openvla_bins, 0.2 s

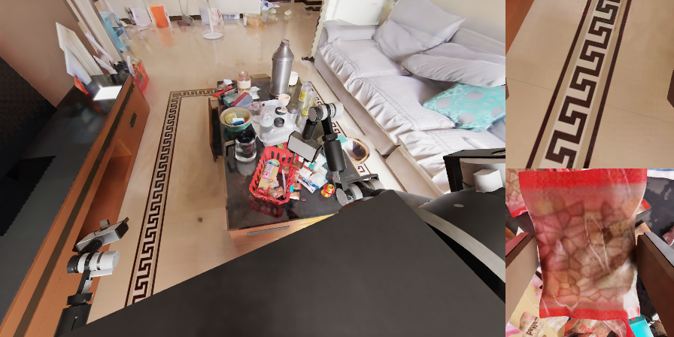R 227 -23 869, -1 62 79, 74 54 -41, 44. L -649 262 826, -29 -15 95, 92 -33 23, 74. Base. Head -23 54. Camera 864, 1 -57 -82

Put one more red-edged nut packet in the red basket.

109 105 161 138 108 97 131 128 128 128 128 128 128 255 128 128 128 128 128
